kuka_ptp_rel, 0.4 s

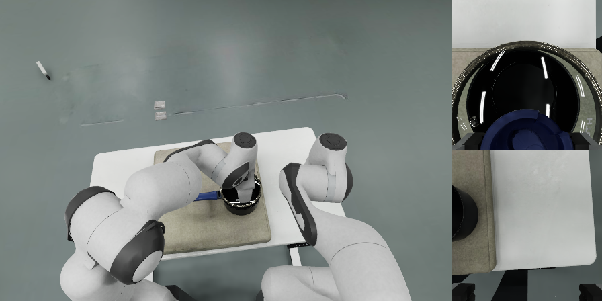R joints -5 -40 -7 -160 -6 119 36, 312 -321 301, -1 0 -100, 1 -100 0, 78. L joints -18 4 -24 -131 4 134 87, 386 -92 219, -1 3 -100, -100 -6 1, 60. Camera -83 -38 1177, 54 0 -84, -4 -100 -2

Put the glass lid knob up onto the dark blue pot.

L: PTP_REL {A1 -0.06, A2 2.69, A3 0.18, A4 -0.36, A5 1.89, A6 2.85, A7 -1.35}
L: GRIP(55.4)
